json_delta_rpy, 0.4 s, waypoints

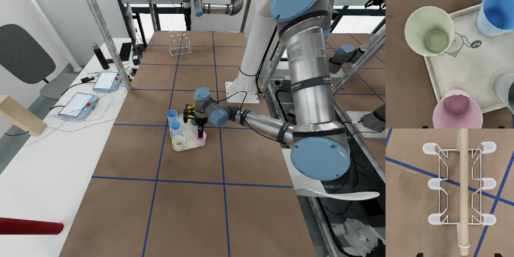R 494 -707 238, -2 3 -100, 33 -94 -4, 88. L 353 518 126, 0 0 -100, -1 -100 0, 87. Camera 377 1052 914, 3 -58 -82, -100 -4 -1

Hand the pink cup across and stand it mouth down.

{"left": {"position": {"x": -0.2, "y": 5.3, "z": -67.0}, "grip": 1.00}}
